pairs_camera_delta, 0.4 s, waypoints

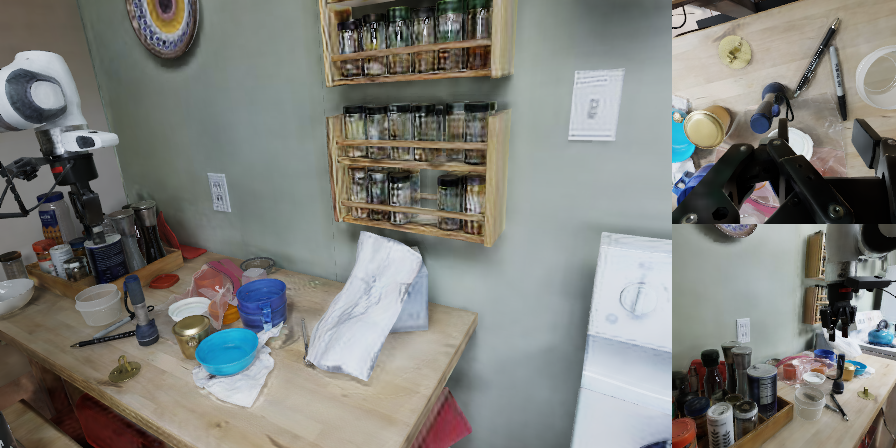R -481 28 867, 14 95 27, -66 -12 74, 55. Camera 517, -8 -94 -34

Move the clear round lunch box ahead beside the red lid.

position x=-53 y=+55 z=+58 rotation rx=+4.0 ry=+4.9 rz=+5.0 grip=-15
